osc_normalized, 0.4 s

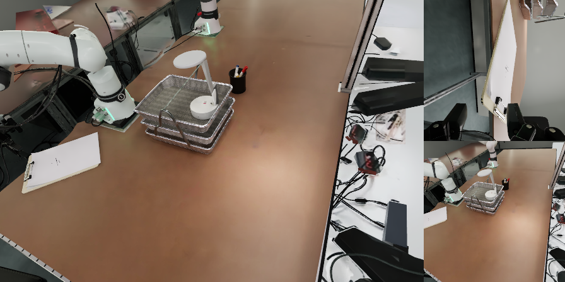R -280 -372 21, 95 0 -30, 30 -2 95, 51. Camera 874 -568 739, -37 57 -74, 90 43 -12

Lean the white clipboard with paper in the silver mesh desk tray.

[0.017, 0.069, -0.035, -0.032, -0.219, -0.153, -0.57]
